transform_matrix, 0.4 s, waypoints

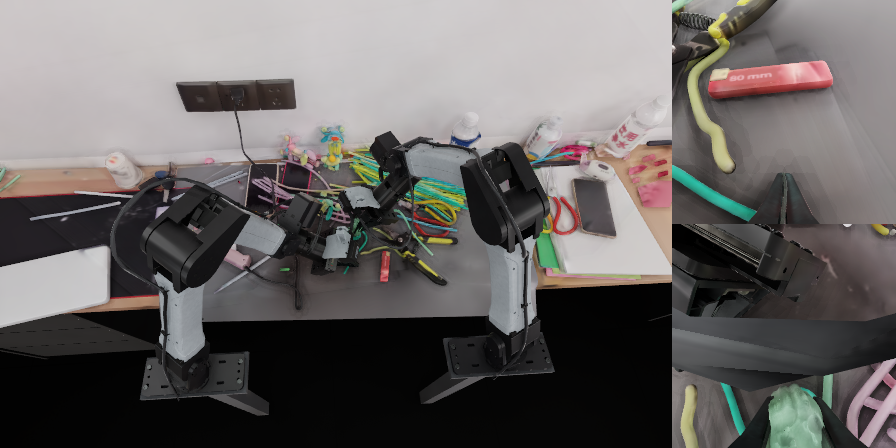R 306 -44 50, -24 60 -76, 94 35 -2, 19. L 227 -30 13, -16 -81 -57, -96 25 -9, 0. Camera -146 24 861, 49 -2 -87, -6 -100 -1
right matrix: -0.253 0.936 -0.244 0.306 0.718 0.351 0.602 -0.044 0.649 -0.024 -0.761 0.050; gripper: 0.019
left matrix: -0.214 -0.964 -0.156 0.227 -0.534 0.249 -0.808 -0.030 0.818 -0.090 -0.569 0.013; gripper: 0.000

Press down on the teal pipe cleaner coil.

right matrix: -0.253 0.936 -0.244 0.307 0.719 0.351 0.600 -0.045 0.647 -0.024 -0.762 0.050; gripper: 0.032
left matrix: -0.204 -0.966 -0.157 0.225 -0.555 0.246 -0.794 -0.027 0.806 -0.075 -0.587 0.010
